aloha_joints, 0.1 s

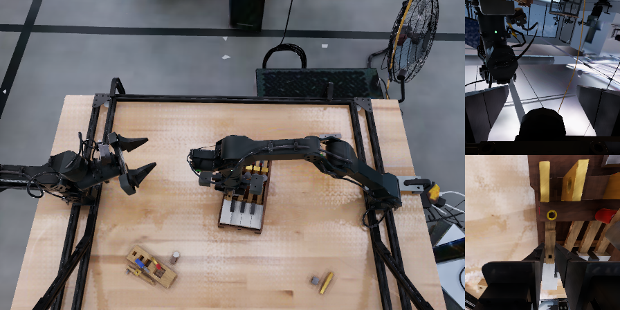R joints -3 138 122 -74 -8 95, 5 10 62, -12 2 -99, -15 -99 0, 14. L joints -2 1 1 5 -26 -6, 62 234 212, 40 -91 9, 91 38 -16, 80. Camera -321 20 1040, 42 -1 -91, 1 -100 2
[-0.034, 0.014, 0.014, 0.093, -0.454, -0.110, 1.00, -0.047, 2.404, 2.132, -1.288, -0.135, 1.661, 0.17]

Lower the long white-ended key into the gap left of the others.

[-0.034, 0.014, 0.014, 0.093, -0.454, -0.110, 1.00, -0.052, 2.403, 2.132, -1.290, -0.130, 1.656, 0.00]
